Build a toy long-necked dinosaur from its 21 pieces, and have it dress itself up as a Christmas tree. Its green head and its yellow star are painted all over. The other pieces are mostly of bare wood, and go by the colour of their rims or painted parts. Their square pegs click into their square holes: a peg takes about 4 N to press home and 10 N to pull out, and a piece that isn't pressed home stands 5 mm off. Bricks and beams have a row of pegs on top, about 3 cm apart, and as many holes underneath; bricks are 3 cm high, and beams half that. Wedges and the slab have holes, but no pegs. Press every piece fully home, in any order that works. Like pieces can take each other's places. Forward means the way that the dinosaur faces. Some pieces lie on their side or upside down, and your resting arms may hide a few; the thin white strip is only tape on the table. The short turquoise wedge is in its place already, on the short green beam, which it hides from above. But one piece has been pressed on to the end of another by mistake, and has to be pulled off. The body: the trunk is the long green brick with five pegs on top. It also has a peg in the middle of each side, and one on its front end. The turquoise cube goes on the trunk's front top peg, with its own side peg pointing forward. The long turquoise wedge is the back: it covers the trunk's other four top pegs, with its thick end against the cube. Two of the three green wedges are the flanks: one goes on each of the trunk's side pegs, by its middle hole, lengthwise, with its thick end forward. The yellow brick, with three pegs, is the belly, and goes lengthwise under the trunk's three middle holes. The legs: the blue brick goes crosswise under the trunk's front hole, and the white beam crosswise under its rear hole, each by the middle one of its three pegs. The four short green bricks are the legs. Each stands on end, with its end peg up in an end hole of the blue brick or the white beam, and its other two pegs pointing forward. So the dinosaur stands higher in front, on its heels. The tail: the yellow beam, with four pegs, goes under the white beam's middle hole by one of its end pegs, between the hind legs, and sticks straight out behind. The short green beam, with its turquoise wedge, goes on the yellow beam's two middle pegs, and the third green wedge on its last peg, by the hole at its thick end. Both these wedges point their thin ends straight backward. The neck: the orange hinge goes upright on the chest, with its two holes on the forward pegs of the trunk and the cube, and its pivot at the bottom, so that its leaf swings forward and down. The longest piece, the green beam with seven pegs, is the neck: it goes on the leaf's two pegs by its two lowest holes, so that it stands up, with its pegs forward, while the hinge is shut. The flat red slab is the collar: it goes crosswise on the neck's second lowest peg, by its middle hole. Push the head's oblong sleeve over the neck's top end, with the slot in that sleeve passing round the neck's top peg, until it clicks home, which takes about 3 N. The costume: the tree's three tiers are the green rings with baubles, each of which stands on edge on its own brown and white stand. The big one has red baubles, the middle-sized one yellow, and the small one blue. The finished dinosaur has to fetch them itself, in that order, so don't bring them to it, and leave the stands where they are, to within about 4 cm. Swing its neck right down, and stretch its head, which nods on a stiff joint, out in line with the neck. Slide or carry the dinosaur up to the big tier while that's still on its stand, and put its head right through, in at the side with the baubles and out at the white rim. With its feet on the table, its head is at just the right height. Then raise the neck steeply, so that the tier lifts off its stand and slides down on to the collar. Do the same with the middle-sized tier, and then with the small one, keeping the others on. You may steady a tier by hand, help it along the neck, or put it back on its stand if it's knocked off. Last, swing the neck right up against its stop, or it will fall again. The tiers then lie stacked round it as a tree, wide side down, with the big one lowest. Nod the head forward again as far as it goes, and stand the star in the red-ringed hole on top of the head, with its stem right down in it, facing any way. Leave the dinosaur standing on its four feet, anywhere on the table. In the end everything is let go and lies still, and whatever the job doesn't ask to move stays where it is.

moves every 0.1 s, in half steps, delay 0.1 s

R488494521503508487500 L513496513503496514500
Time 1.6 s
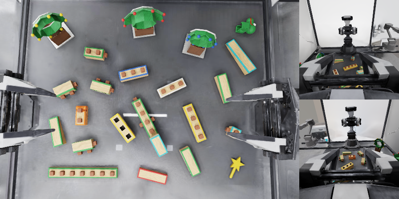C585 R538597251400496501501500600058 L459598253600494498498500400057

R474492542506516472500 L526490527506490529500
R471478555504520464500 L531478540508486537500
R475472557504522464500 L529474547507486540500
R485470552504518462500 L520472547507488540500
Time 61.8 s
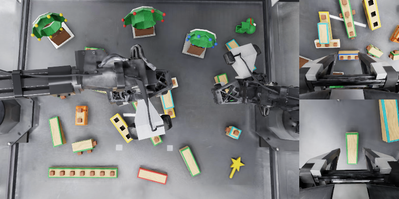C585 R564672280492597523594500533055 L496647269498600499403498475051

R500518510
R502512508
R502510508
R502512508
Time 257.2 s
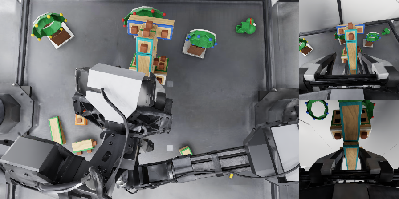C585 R501626274517517597401507516032 L497601274515563577598499482055

L516490517498498492500
L514488517498496492500
L514490519498496492500
L511488514498498492500
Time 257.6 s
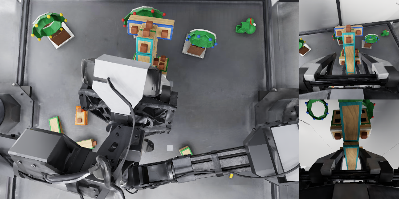C585 R501626274517517597401507516032 L499602276515563576599497483055

L508488510499500494500
L505488505499500494500
L505486503499500494500
L505486505
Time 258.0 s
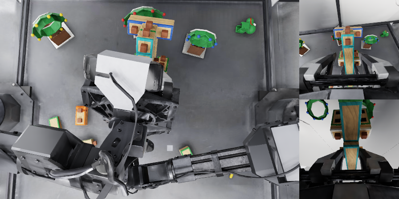C585 R501626274517517597401507516032 L499602277515563576599497483055

L503486505
L503490503
L500492502
L500494500
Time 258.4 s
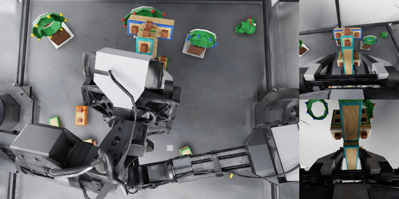C585 R501626274517517597401507516032 L500601277516563576598495483055

hold
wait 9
L501504506
L503508512
L501512516
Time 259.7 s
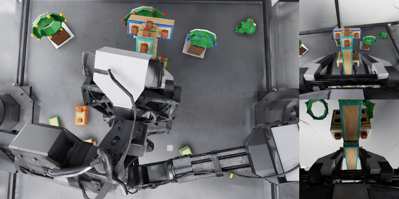C585 R501626274517517597401507516031 L500600278517563576598494483055

L500516516
L500520516
L498520517498498500500
L498520517
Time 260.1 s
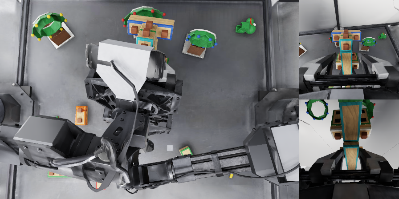C585 R501626274517517597401507516031 L501602280517563576598493484055

L497518515
L499520515
L498520517
L496518511
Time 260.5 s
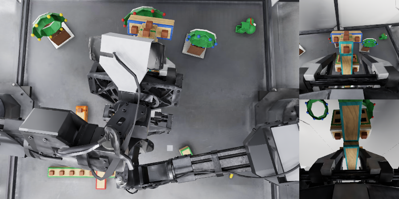C585 R501626274517517597401507516031 L501604283517563575598492484055

L496516509
L498518509
L496514509
L497514513
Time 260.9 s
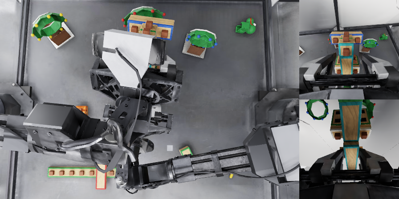C585 R501626274517517597401507516031 L502606285517563575598492484055

L498518511500500500500
L496516511
L495512507
L495508505
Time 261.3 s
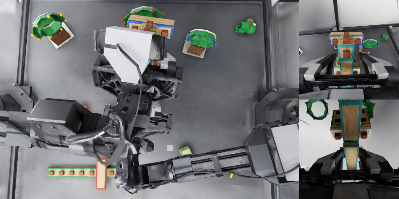C585 R501626274517517597401507516031 L502608286518563575598491484055

L494504501
L494504501
L494504501
L494506501
L496504501500500502460
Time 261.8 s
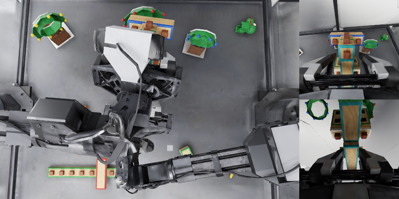C585 R501626274517517597401507516031 L502608286517563575598492484055

L498502502500500502460
L498502502500500502460
L498502500500500500470
L500502500500500500470
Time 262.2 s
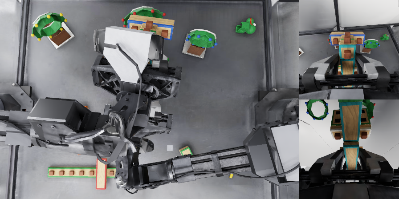C585 R501626274517517597401508515031 L501608286517563575598492484031

L500500500500500500470
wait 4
R500500498500500500522
R500500498500500500522
R500500500500500500518
